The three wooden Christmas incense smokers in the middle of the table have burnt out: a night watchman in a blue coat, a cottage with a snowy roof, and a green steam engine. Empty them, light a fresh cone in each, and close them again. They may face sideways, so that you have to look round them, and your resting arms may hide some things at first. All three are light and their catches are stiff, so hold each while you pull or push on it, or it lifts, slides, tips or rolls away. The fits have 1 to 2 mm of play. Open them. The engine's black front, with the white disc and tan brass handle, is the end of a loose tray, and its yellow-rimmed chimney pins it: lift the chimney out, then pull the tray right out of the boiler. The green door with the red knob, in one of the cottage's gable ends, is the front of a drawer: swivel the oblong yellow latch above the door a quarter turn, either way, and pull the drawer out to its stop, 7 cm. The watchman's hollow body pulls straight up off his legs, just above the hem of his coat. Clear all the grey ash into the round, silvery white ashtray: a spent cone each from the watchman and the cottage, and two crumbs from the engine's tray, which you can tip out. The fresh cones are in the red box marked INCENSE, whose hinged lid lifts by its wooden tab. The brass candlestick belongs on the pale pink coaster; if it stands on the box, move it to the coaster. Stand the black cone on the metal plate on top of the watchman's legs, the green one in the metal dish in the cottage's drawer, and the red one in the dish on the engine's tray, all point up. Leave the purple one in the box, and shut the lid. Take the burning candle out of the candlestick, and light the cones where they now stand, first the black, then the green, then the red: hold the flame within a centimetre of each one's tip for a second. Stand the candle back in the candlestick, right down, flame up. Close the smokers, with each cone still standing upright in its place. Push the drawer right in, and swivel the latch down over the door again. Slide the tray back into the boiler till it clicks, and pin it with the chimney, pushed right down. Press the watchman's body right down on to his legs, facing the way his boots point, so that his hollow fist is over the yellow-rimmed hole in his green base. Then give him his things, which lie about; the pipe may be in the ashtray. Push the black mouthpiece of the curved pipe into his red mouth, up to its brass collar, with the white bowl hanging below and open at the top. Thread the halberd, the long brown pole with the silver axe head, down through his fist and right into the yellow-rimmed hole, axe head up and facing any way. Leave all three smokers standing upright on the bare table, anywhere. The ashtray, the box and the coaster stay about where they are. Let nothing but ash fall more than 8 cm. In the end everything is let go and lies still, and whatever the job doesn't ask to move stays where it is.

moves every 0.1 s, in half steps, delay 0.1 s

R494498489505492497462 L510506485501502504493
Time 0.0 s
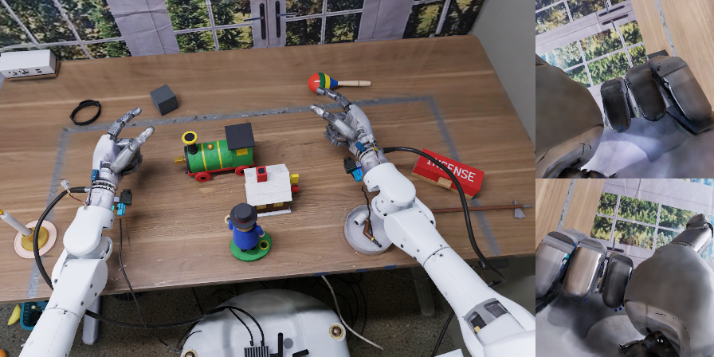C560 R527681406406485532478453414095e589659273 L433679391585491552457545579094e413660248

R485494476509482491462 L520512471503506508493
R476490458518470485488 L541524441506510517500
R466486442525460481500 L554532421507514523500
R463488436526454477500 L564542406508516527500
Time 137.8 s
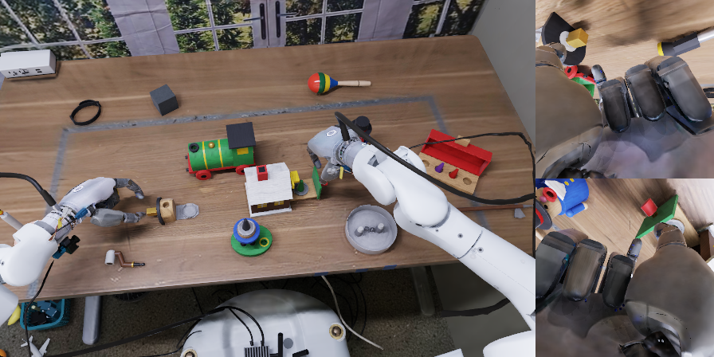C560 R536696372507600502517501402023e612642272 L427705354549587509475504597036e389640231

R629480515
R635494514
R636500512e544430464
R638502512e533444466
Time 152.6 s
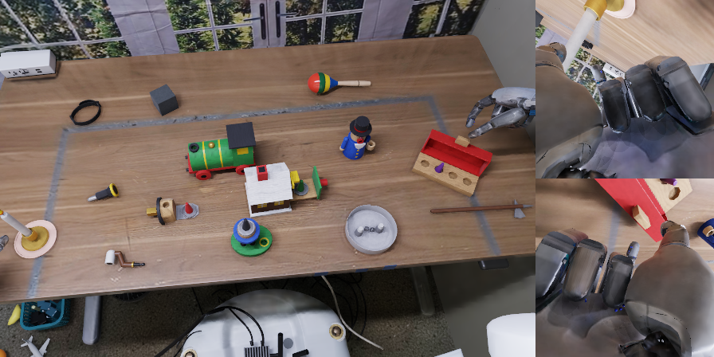C560 R623692396453586481472465410037e613625293 L359694333550558565417509555037e396641204

R505498507
R499496504
hold
hold
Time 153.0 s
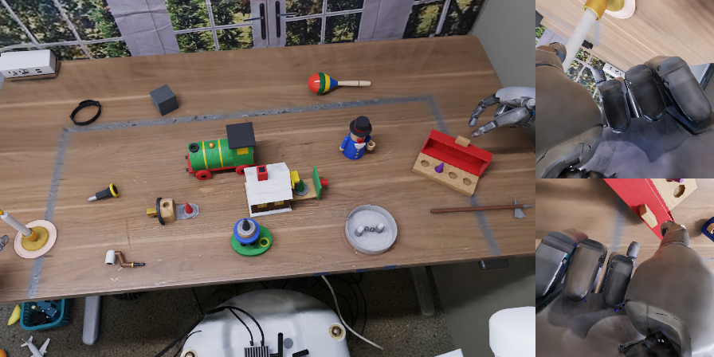C560 R624692396452586482472465411037e612624296 L359694333550558565417509555037e396641204

hold
R495516495
R490534488502500498500
R487546478e510530461
R486548472
R488528472500500498500
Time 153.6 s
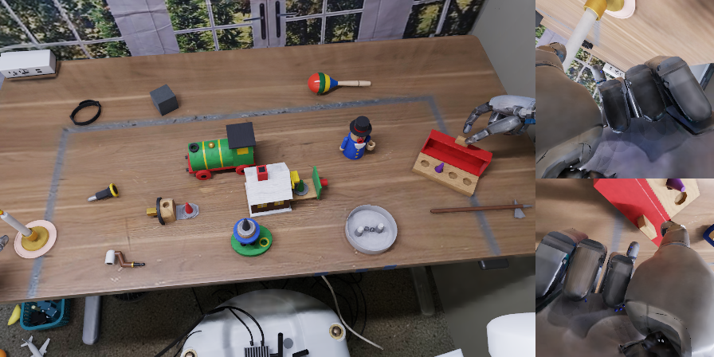C560 R621698394452586483471466410037e613627291 L359694333550558565417509555037e396641204

R486512470502500498500
R481496463513500492500
R476492454522500485500
R470500441525496481500
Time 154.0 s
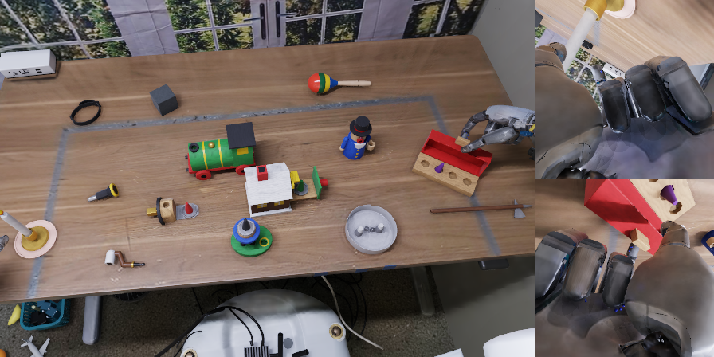C560 R619699389456589490469475409037e618630276 L359694333550558565417509555037e396641204

R469506439525496481500
R470514441525498483500
R472518441525500483500
R472528443525500483500
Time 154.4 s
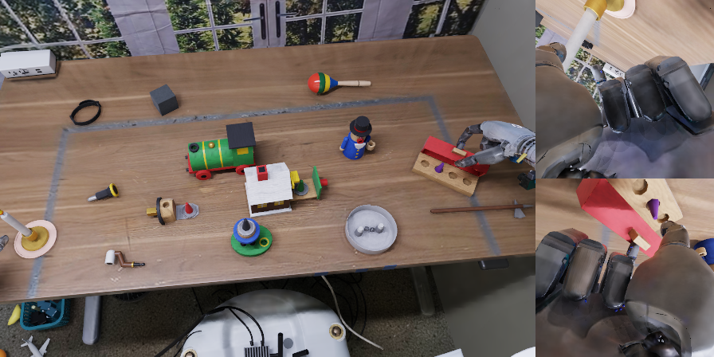C560 R613698380468594509468498405037e623631253 L359694333550558565417509555037e396641204

R474536446524498485500
R477544452522498485500
R478550456520500485500
R483548463516502488500
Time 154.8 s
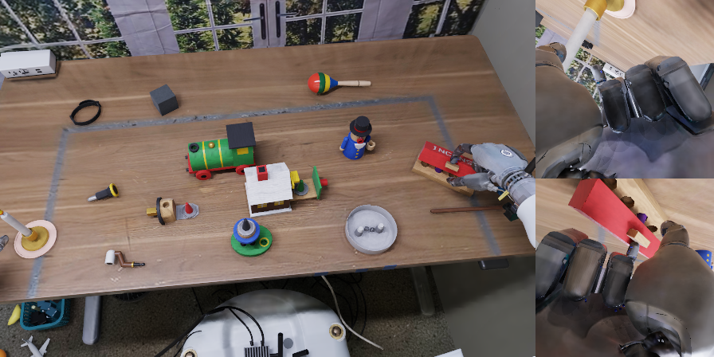C560 R608703373479594529469521407037e620635238 L359694333550558565417509555037e396641204

R488544472511500492500
R494530483509500493500
R496524487509500495500
R497516493
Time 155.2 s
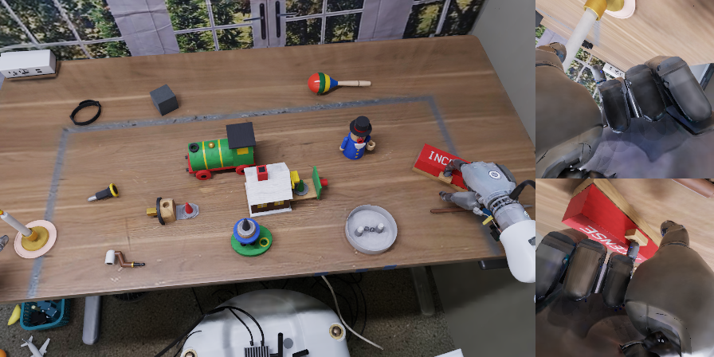C560 R606710368485591538471532410037e617639233 L359694333550558565417509555037e396641204

R499510496
R499510496
R499510496
R499510496
R499508494
R499508494
R499508494
R499508494
R499508494
R499508494
R501492496 L508508513500488498500
R501474496 L516518527500476498500
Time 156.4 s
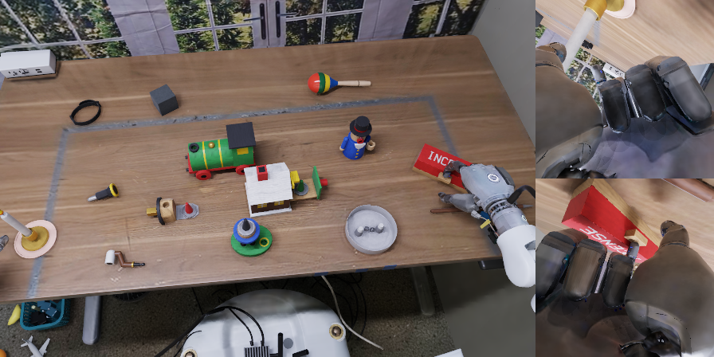C560 R606710368485591539471533410037e616639232 L358694334547558567415509551037e397642204

R502464498 L534526533500478498500
R503456505 L535528534500484498500
R503472505 L530520533502494498500
R503486505 L524516532
